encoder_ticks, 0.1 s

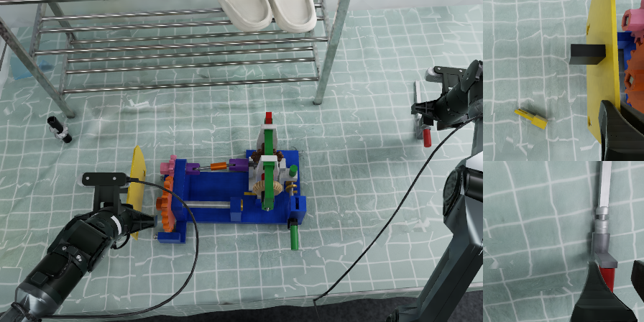R joints -21 127 -110 5 69 -13, 456 -464 71, 14 -1 -99, -17 -99 -1, 35. L joints -25 61 -39 16 41 -36, 253 216 137, 50 -2 -87, -6 -100 -1, 4. Camera -8 -1 899, 43 -1 -90, -5 -100 -1
1806,3494,793,2109,2832,1898,35,1764,2744,1600,2232,2513,1635,4

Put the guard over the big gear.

1806,3494,793,2109,2832,1898,36,1728,2762,1618,2269,2486,1568,0
